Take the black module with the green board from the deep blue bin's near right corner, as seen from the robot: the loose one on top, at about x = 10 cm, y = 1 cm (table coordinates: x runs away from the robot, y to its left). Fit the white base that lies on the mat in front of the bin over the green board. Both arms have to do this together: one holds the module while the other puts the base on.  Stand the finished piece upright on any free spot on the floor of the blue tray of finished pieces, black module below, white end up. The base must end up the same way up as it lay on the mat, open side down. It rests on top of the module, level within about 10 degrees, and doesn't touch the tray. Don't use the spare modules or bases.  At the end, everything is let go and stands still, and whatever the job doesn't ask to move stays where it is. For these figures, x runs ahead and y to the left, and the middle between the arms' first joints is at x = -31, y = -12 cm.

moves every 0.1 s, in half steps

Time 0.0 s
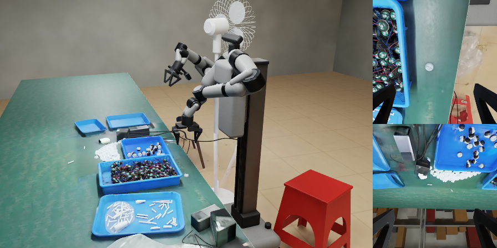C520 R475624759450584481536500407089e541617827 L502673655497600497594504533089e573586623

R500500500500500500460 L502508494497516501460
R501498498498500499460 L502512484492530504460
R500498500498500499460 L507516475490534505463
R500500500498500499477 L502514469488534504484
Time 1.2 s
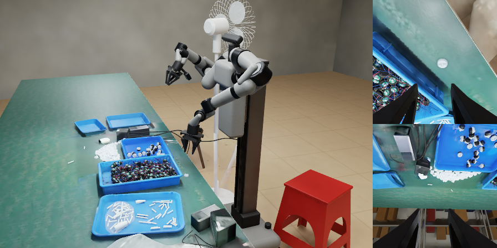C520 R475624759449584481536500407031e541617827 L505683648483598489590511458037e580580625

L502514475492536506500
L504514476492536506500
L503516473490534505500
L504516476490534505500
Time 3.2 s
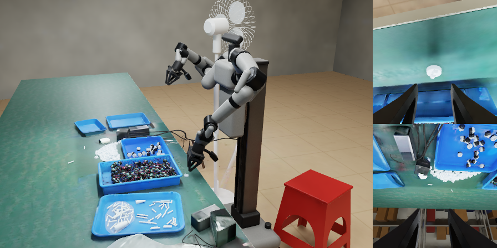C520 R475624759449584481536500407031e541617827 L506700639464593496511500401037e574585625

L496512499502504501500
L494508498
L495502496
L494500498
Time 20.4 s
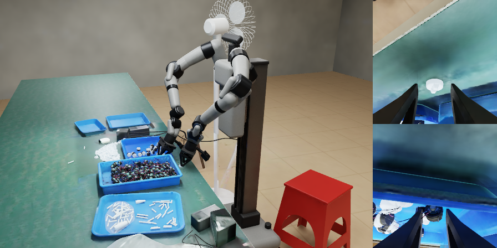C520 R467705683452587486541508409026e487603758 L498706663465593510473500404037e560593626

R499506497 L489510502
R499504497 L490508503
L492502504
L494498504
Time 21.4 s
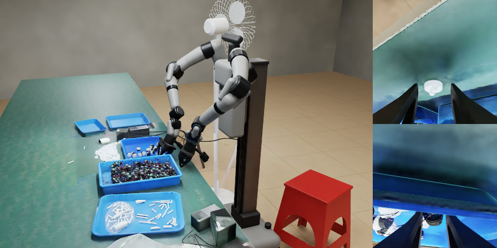C520 R467706683453587486542508409026e487603758 L496707664465593510473500404037e559595627

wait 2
R500502500 L497502501
L497504503
L497504503
L499504497
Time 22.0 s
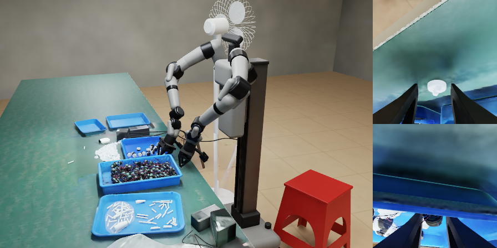C520 R467706683453587486542508409026e487603758 L496708665465593510473500404037e558595627

R500500500500498500494 L499502496500500500494
R500500500500498500494 L501502498500500500494
R498500499499500502488 L501502498500500500488
R497500501499500502489 L501502498500500500488
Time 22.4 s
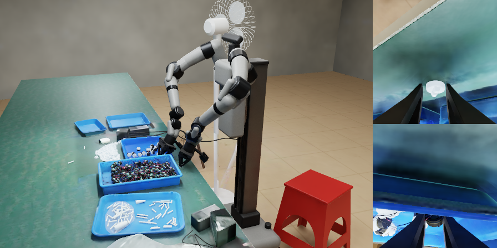C520 R467706682453587485542508410019e487603758 L496708664464593510473500404024e558595627

R500500500500500500490 L501500498500500500488
R499502502500500500494 L501500498500500500488
R498500499500500500494 L501500498500500500494
R500500500500500500494 L501500498500500500494
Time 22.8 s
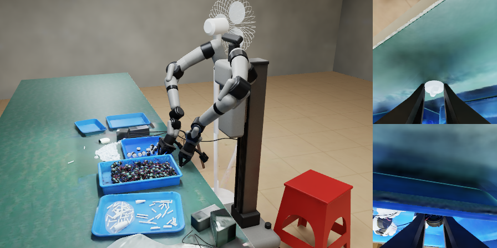C520 R466706683452587486542508410019e487603758 L496708664464593510473500404021e558595627

R500500500500500500504 L501500498500500500494
L501500498500500500504
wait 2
R503482499
R500464500
R499452502499508491500
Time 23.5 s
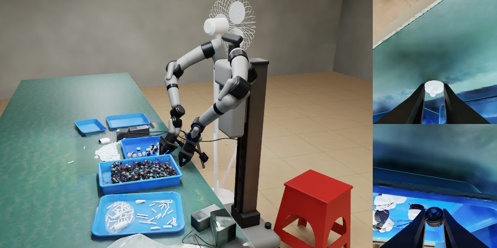C520 R469703681455588484543506410019e487601759 L496708664464593510473500404022e558595627

R491448507499516485500
R485450512495520477500 L502496501
R488458515495522473500 L503490499
R480470527495526471500 L504484499
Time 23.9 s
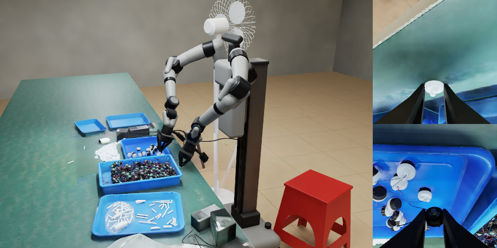C520 R467694683469594488530497405019e486596764 L496707664464593510473500404022e559595627

R479474531495524471500 L507480498
R477484536494524470500 L509476499
R473494539494526470500 L511476498
R468500542495526471500 L515470499
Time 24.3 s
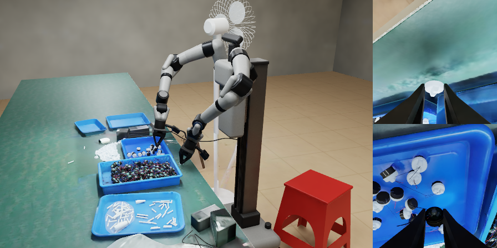C520 R463690688485598487514489402019e486594770 L496703663463592510473499404022e561592626

R477504541496524469500 L516466502
R478504539494524468500 L514458509501502498500
R476502538494526468500 L511454517500504500500
R475504542496526469500 L503464535501510503500
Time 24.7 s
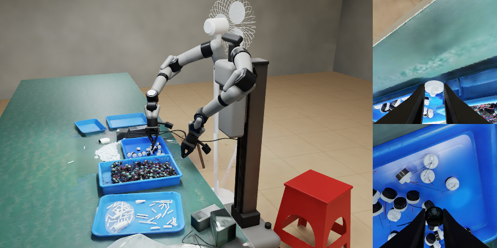C520 R458691695507598483492483402019e487597774 L498695666463592512471500404021e564586626

R477504541496524469500 L494478547501514503500
R477504541494524468500 L488490553501516503500
R477504541494524468500 L481494561503518503500
R477504541496524469500 L472498556503518503500
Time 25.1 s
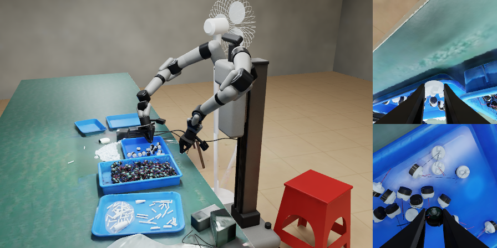C520 R454691702525594476471483406019e487601777 L496693676462591517461501408021e560587627

R480504538496524469500 L469500551503518503500
R480504538494524468500 L459500543501516504500
R480504538494524468500 L462506542501516503500
R481508536496524469500 L458504540503516503500
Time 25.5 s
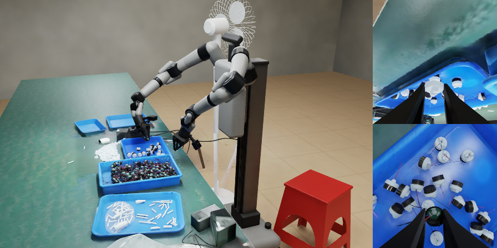C520 R448691710540586467451489413019e487607777 L487693683461589522452500413021e552591629

R482508532494522468500 L457504538503516503500
R487516525492522468500 L456504535503518503500
R490524522492522468500 L455504537503518503500
R498542516496516475500 L458504536501516503500
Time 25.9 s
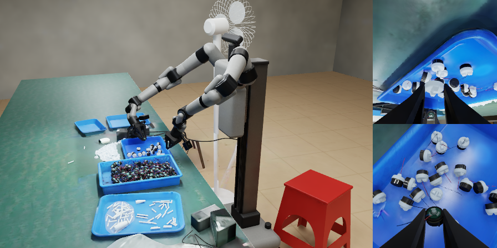C520 R444694716550574456436497423019e486615773 L477694689461588528442500419021e545594633

R502546507497510484500 L465504534502514501500
R507536498497504490500 L476504525502510501500
R508528494 L481504519502508501500
R505526498 L483504517502508501500
